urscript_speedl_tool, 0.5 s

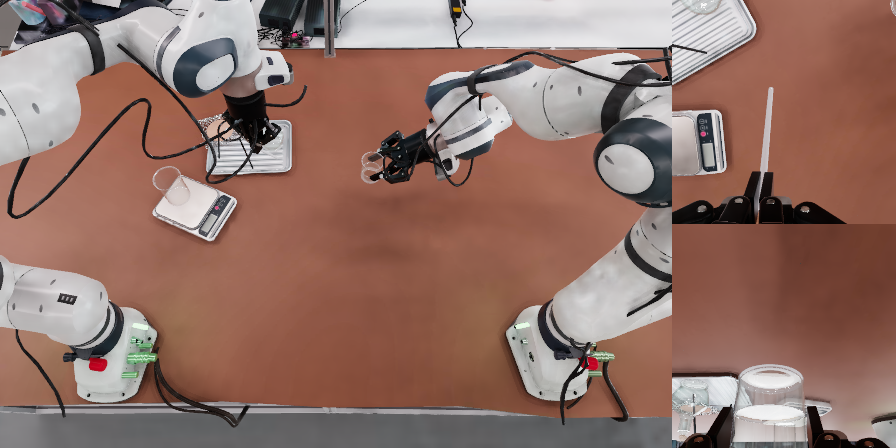R 100 961 623, -78 63 -3, 4 0 -100, 55. L -174 771 556, -1 100 -7, 89 -2 -45, 5. Camera 1105, 0 90 43, 100 0 0

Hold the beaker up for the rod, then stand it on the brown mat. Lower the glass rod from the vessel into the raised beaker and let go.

speedl(in_tool([-0.083, 0.000, 0.094, 0.00, 0.01, 0.01]), a=5) # right
rq_move(212) # right
speedl(in_tool([0.065, 0.130, -0.009, 0.00, -0.03, -0.14]), a=5) # left
rq_move(255) # left
